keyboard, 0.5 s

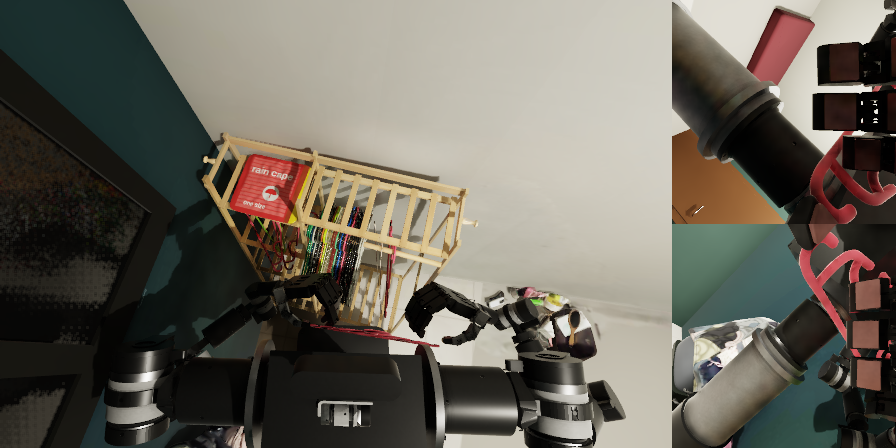R 282 1061 62, -38 -65 -66, -92 21 33, 61, tips -27 90 163, -23 153 179, -28 177 156, -25 195 128. L -72 1075 98, 15 -61 -78, -98 -18 -5, 28, tips -22 -99 156, -23 -147 162, -40 -142 118, -39 -160 92. Camera 1368, -1 93 38, 100 1 0

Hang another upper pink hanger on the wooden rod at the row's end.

R> a4 f1 s9 x1 index 1 1 1 middle 1 1 1 L> x1
